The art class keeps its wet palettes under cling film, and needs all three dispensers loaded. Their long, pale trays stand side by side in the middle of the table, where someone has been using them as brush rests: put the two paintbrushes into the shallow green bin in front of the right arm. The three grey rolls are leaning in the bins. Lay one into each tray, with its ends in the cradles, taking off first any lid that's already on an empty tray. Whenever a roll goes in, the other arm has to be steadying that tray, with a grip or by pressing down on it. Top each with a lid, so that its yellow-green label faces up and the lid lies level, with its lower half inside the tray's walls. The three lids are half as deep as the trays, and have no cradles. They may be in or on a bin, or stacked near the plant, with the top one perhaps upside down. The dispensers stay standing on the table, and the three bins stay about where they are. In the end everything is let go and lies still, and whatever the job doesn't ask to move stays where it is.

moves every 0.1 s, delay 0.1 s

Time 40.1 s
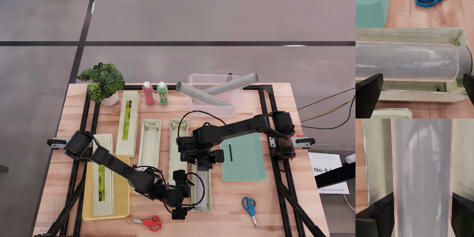C565 R526748312499598480400500506048 L517741275576565498497500400080

L499503501
L499503501
L499503501
L499503501
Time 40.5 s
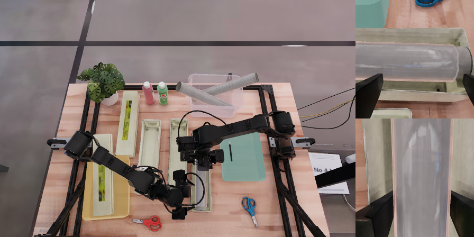C565 R526748311498598479400500506048 L517741275576565498497500400080

L500503500
L500502501
L500502500
L500502500
L499502500
L499502500
L500502501
L500502501
L499502500
L500502500
L500502500
L499502500
hold
L499502500
L499503500
L500503501
L500502501
L499502500
R500500500500500500460 L499502500
R499499500500500500460 L500502501
R499499500500500500460 L499502500
R499499499500500500460 L499502500
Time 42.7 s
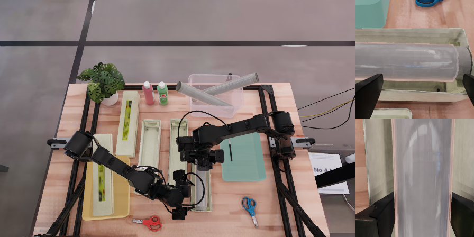C565 R527748311499598479400501506043 L517741275576565498497500400080

R499499500500500500460 L499502500
R500500500500500500460 L500502501
L499502500
L499502500
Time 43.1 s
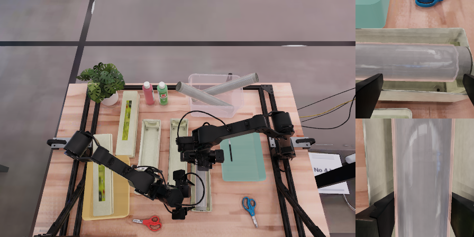C565 R527748311499598479400501506043 L517741275576565498497500400080

L499502500
L500503501
R499500500 L499502500
R500502500 L499502500
R500502500499500500490 L499503500
R499502500 L499502500
R500502500499500500514 L500502501
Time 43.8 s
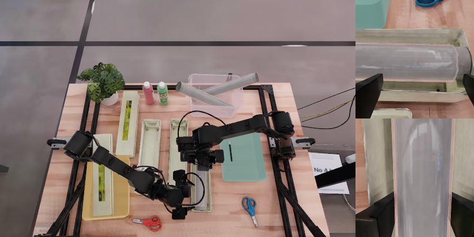C565 R527749311499598478400501506043 L517741275576565498497500400080

R500501500499500500507
R500502500499500499505 L499502500
R500501500
L499502500
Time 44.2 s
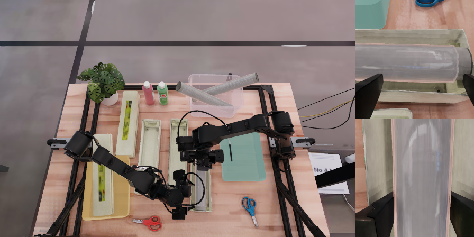C565 R527749311499597478400501506045 L517741275576565498497500400080

L499502500
L499502500
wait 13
R500491502
R501482504
R500472506
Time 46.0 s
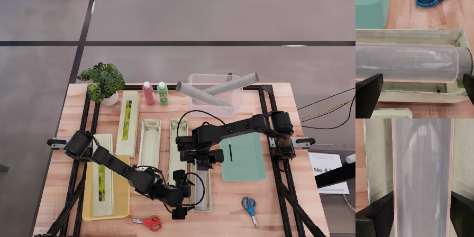C565 R526746312500597477400501506048 L517741275576565498497500400080

R500468507
R495474504499507503500 L500494500
R491481501498514504500 L499485500
R485484498496523505482 L497481500
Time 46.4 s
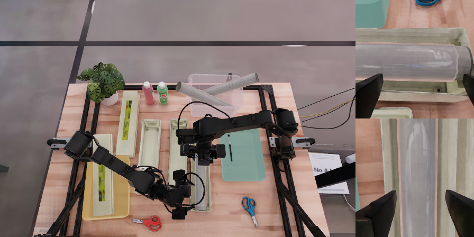C565 R525736313495597476401499515048 L516741275574568498497501400080

R481483497495527506482 L495478499500499500500
R477485495495530506489 L483477497501497499500
R476488495496531506500 L470480497502495500500
R474490494496531506500 L455482500502495501500
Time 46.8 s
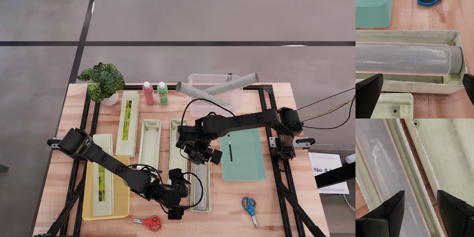C565 R517731311478595476415494552031 L509735275572569503500503400080

R472491494496531506500 L447481504502497501500
R470492495495531506500 L442483508500500500500
R468494494495531506500 L441486510498503500500
R465494494495531507500 L442488512497504500500
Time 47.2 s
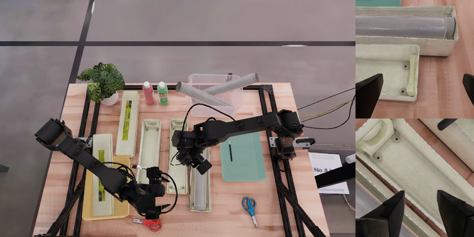C565 R503728308460591485450492586031 L483728278571570503500504400080

R464496493494531507500 L441489513496504499500
R462497494494530508500 L443490514497503499500
R461498495494530509500 L445489515
R462499494494529510500 L453490514
